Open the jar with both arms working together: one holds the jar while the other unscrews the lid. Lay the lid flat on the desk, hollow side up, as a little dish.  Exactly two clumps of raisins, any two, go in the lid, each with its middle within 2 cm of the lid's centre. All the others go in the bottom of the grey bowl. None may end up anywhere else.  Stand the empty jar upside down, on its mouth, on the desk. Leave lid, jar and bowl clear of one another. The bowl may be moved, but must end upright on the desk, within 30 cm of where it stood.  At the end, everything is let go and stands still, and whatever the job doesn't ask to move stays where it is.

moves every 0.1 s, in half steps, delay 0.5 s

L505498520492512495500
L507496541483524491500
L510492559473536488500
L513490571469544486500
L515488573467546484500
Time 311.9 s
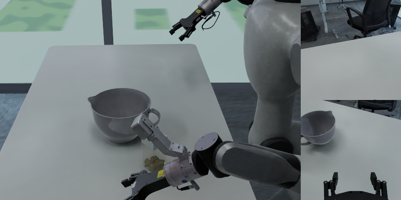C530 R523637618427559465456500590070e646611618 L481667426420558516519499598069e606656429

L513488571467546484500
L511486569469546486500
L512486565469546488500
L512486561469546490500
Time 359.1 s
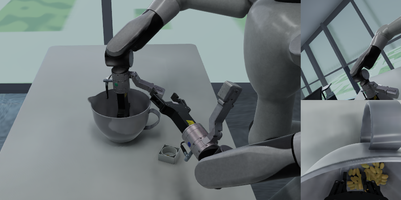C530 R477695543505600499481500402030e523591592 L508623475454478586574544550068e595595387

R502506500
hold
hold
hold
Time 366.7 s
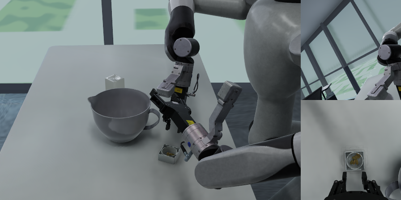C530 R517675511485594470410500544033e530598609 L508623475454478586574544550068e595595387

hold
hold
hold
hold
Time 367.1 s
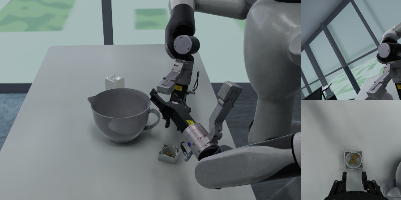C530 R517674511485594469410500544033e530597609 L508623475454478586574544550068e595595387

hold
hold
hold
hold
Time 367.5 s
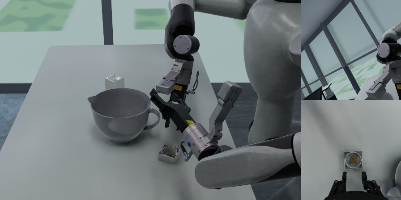C530 R517674511485594470410500544033e530597609 L508623475454478586574544550068e595595387

hold
hold
hold
hold
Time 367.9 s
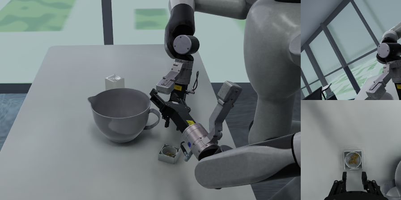C530 R517674511485594470410500544033e530597609 L508623475454478586574544550068e595595387

done
